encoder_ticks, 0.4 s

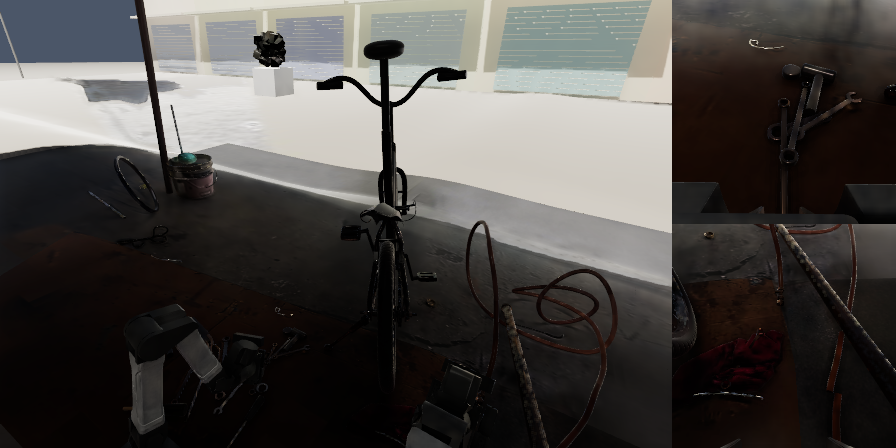R joints -1 72 70 -42 1 0, 329 -314 294, 72 -3 -70, -3 -100 1, 73. L joints -10 102 27 39 -26 -18, 362 303 55, 79 30 -54, 36 -93 0, 31. Camera -185 -366 1010, 75 49 -45, 55 -84 0
2037,2865,2845,1565,2061,2050,73,1932,3209,2351,2489,1755,1842,31

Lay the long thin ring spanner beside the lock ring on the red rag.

2037,2865,2845,1565,2061,2050,73,1933,3259,2344,2539,1756,1844,31
